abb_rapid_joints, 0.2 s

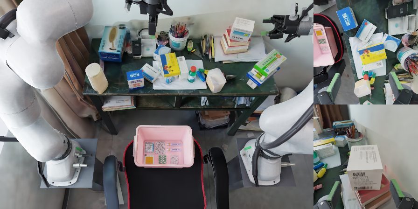R joints -26 31 -2 -104 71 95 -134, 629 -535 205, 30 90 -31, 95 -31 0, 91. L joints -43 14 -1 -88 0 101 -125, 461 41 354, -1 1 -100, 99 -11 -1, 90. Camera -264 27 1083, 44 0 -90, 0 -100 -1
T_ROB_R: MoveAbsJ [-26.1,30.9,-2.4,-104.1,71.3,94.8,-134.1], vmax, fine, tool0;
T_ROB_R: g_MoveTo 90.8;
T_ROB_L: MoveAbsJ [-42.9,13.6,-0.8,-87.9,0.5,100.9,-125.4], vmax, fine, tool0;
T_ROB_L: g_MoveTo 90.3;

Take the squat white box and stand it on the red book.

T_ROB_R: MoveAbsJ [-26.4,30.3,-2.5,-104.3,71.0,94.4,-133.8], vmax, fine, tool0;
T_ROB_R: g_MoveTo 90.3;
T_ROB_L: g_MoveTo 90.8;
